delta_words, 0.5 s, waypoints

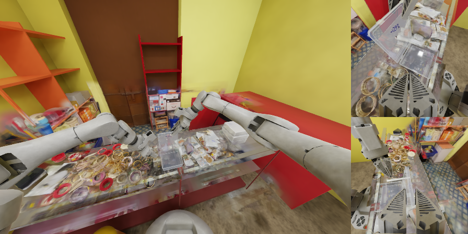R -25 496 551, -59 81 1, -6 -5 100, 31. L -137 591 425, 34 90 26, 64 -2 -77, 2. Base. Camera 671, 0 54 84, 100 0 0

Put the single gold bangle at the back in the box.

R close 1 L right 88 down 10 near 5 cw 17 tipleft 1 close 2 B500500500
